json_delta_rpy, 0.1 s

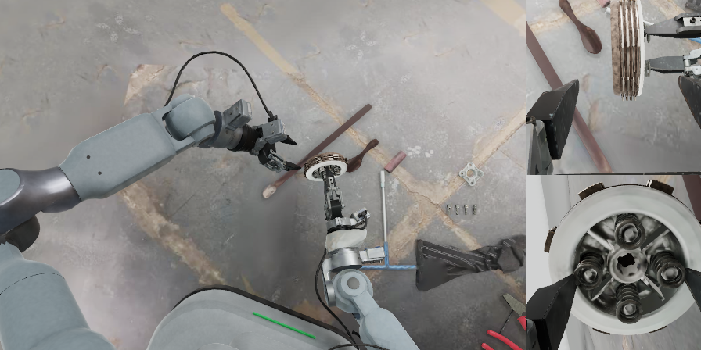R 421 18 161, 82 45 -35, -30 -17 -94, 73. L 434 113 229, 13 -73 -67, -82 -45 34, 68. Camera 281 99 1143, 9 8 -99, 35 -94 -5

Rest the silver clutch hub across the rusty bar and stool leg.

{"right": {"grip": 0.31}, "left": {"position": {"x": 0.4, "y": -6.2, "z": -5.7}}}
